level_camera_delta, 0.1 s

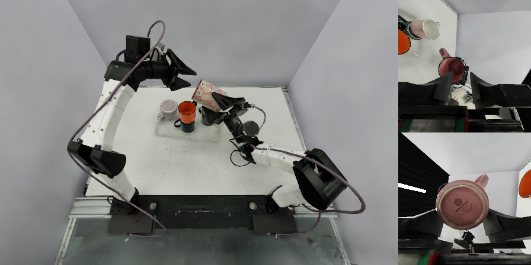R 44 514 447, -51 -33 79, -35 92 15, 83. L -37 439 498, 77 42 48, 43 -90 11, 45. Camera 858, 0 86 51, 100 0 0

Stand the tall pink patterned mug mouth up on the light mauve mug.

R500500500500500500481 L532511512500501499501
